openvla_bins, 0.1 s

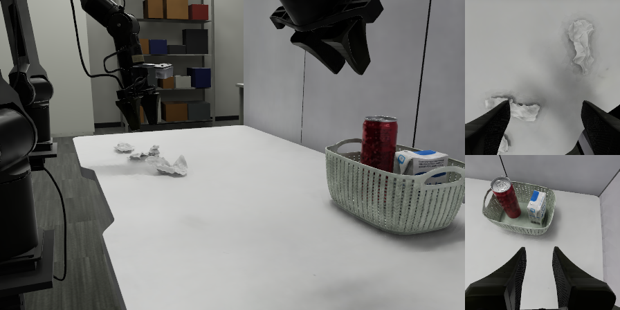R 136 -112 497, 57 62 54, 55 20 -81, 29. L -205 -76 986, 17 97 17, -27 21 -94, 81. Camera 255, 0 -97 -23

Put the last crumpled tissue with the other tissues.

128 128 128 128 128 128 76 133 129 120 128 132 128 195
